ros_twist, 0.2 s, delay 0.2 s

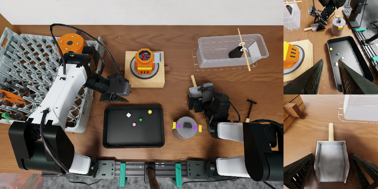R 334 -234 14, 77 14 -62, 17 -98 0, 89. L 270 97 179, -16 -74 -66, -98 21 0, 34. Camera 64 35 789, 33 1 -94, 1 -100 0

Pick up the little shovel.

right_twist: {linear: {x: -0.001, y: -0.001, z: -0.002}, angular: {x: 0.00, y: 0.01, z: 0.00}}
right_gripper: {position: 0.049}
left_twist: {linear: {x: 0.000, y: 0.000, z: 0.000}, angular: {x: 0.00, y: 0.00, z: 0.00}}
left_gripper: {position: 0.034}
